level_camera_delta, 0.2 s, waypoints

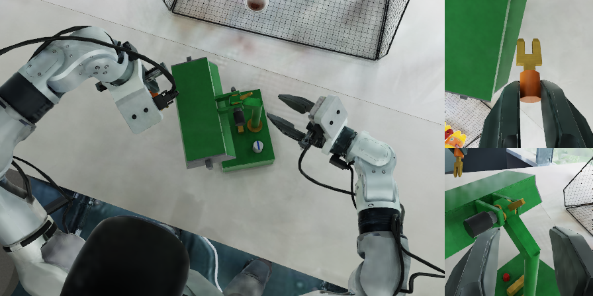R 90 662 260, -82 15 55, 55 -1 83, 35. L -124 655 288, 26 96 9, -88 27 -38, 12. Camera 889, -1 96 28, 100 1 0

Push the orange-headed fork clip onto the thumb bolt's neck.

R500500500500500500501 L602461508542511531488
